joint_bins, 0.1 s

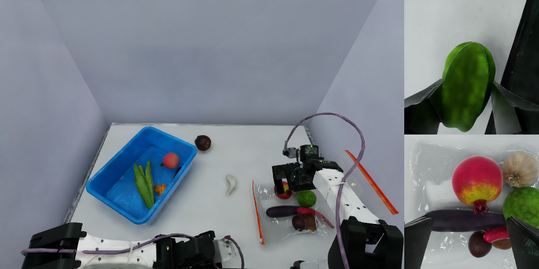R joints -6 84 61 -44 -7 -15, 308 -328 110, 40 8 -91, 17 -99 -1, 90. L joints -80 82 37 -5 -11 4, 94 -11 49, 29 -59 -76, -95 -24 -18, 56. Camera -81 -7 864, 66 2 -75, 2 -100 -1

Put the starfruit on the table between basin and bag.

128 128 128 128 128 128 255 128 130 127 131 129 129 46
